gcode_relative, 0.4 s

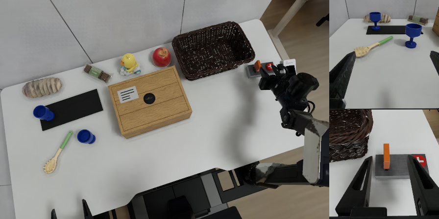R 364 -474 116, 89 -16 -41, -18 -98 1, 41. L 120 331 111, 100 0 0, 0 -100 2, 92. Camera 132 9 855, 26 -9 -96, -31 -95 0

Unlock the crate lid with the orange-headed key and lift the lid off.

T1 G91 G1 X3.5 Y1.2 Z-10.9 A0.0 B0.0 C0.0 S39.7
